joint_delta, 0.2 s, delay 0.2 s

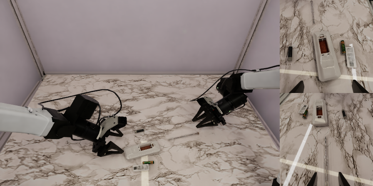R joints 8 112 73 -59 -54 -100, 303 -225 80, -18 80 -58, 98 22 0, 31. L joints -44 92 43 1 33 27, 215 72 73, 5 -79 -61, -100 -9 4, 69. Camera -167 13 628, 76 -2 -64, -1 -100 1

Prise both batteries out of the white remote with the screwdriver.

R499505502498503494501 L500502503529501499501
